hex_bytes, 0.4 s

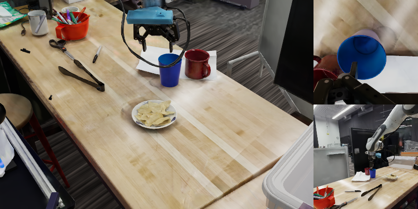R 3 570 1066, 9 100 0, -97 9 24, 88. Camera 690, 0 60 80, 100 0 0

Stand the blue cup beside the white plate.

80580280B80A80E7F9002
